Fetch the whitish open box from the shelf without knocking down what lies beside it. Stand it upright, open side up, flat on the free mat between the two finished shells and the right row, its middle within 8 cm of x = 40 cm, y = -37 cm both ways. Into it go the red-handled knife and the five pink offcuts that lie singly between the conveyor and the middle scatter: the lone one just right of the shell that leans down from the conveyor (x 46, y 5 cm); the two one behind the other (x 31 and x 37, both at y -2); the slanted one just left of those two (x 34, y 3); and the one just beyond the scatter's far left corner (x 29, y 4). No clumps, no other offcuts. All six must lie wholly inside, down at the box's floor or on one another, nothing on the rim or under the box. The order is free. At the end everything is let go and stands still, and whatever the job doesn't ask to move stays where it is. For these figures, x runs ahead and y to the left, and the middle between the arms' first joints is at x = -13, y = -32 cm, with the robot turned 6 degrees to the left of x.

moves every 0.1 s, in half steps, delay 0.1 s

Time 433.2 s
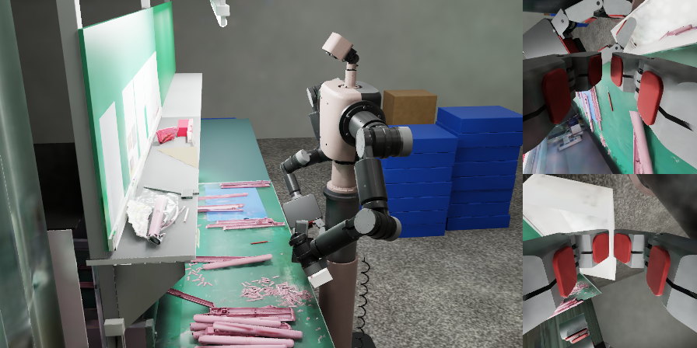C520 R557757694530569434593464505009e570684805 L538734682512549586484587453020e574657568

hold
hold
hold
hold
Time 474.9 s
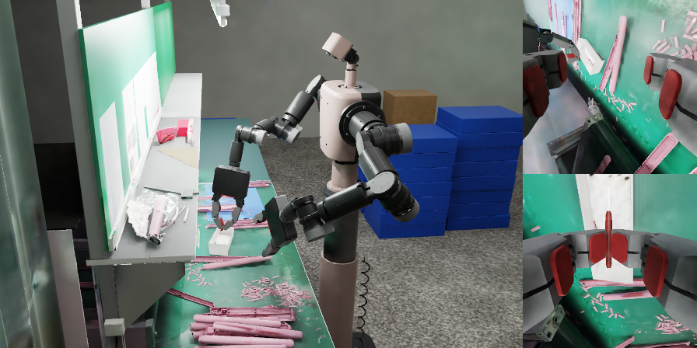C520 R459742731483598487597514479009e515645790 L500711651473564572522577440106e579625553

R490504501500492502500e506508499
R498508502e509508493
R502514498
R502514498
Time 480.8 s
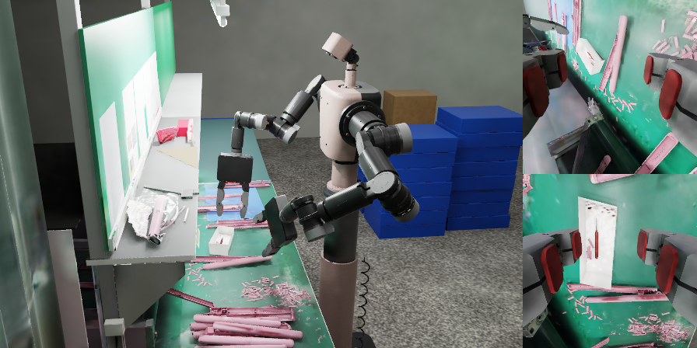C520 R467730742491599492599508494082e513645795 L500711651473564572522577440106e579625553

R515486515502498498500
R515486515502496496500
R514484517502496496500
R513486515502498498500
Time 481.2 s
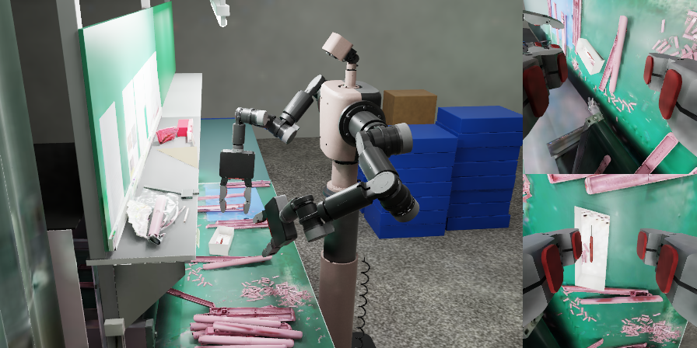C520 R471727747494600495600506496081e513645796 L500711651473564572522577440106e579625553

R513486515504498498525
R514486517504496496525
R515484515502496496508
R517484516502496496500
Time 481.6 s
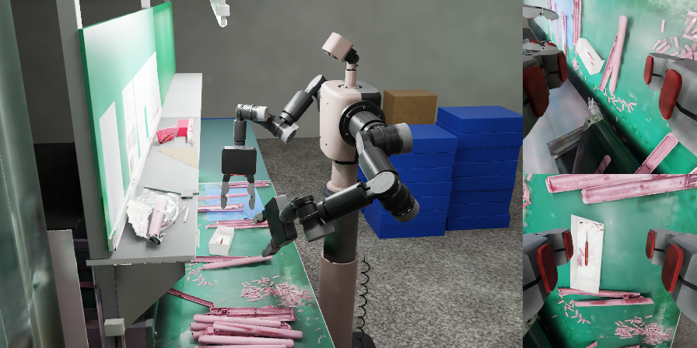C520 R474723750496600497600504499105e512644797 L500711651473564572522577440106e579625553

R514486517
R514486517502498496500
R514486517504496496500
R513486515
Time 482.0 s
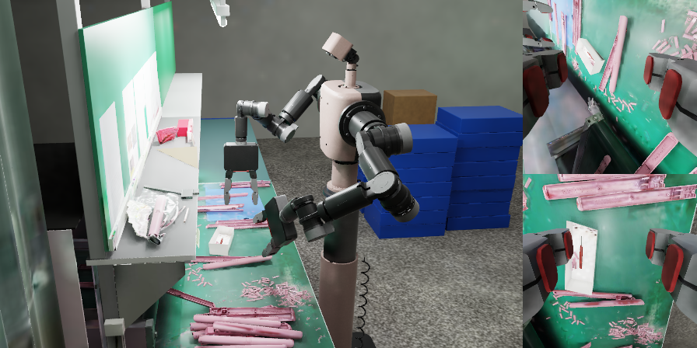C520 R478720754499600499600501502105e512644798 L500711651473564572522577440106e579625553

R507492509
hold
hold
hold
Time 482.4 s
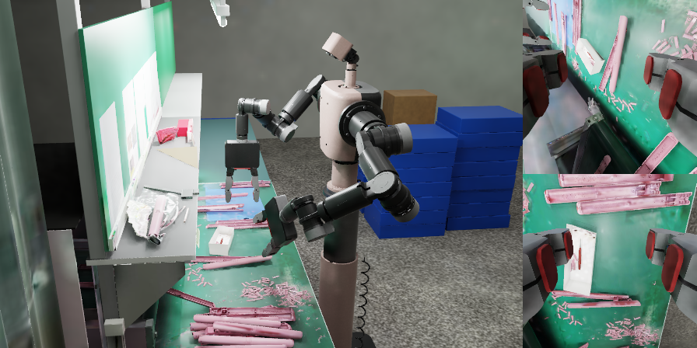C520 R479718756499600500600501503105e511643798 L500711651473564572522577440106e579625553

hold
hold
hold
hold
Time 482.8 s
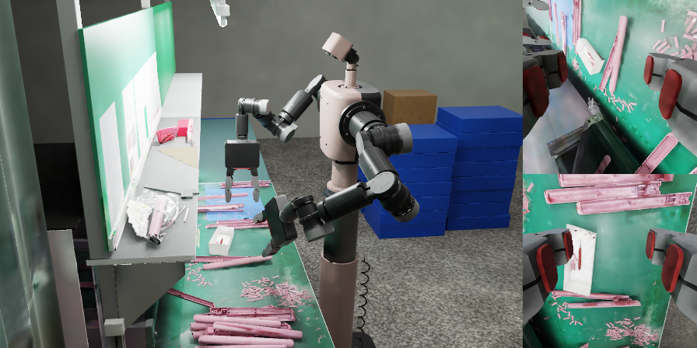C520 R479718756499600500600501503105e511643798 L500711651473564572522577440106e579625553

hold
hold
hold
hold
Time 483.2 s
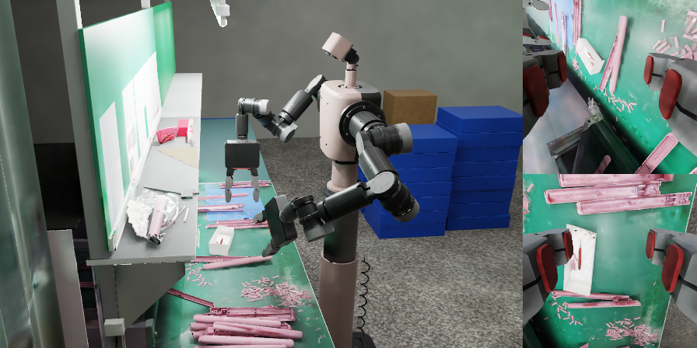C520 R479718756499600500600501503105e511643798 L500711651473564572522577440106e579625553

hold
hold
hold
hold
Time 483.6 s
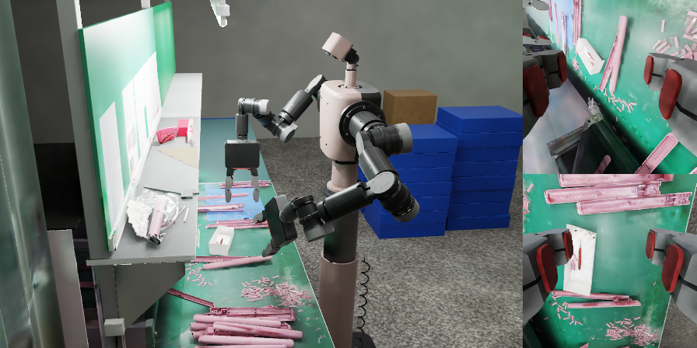C520 R479718756499600500600501503105e511643798 L500711651473564572522577440106e579625553

done
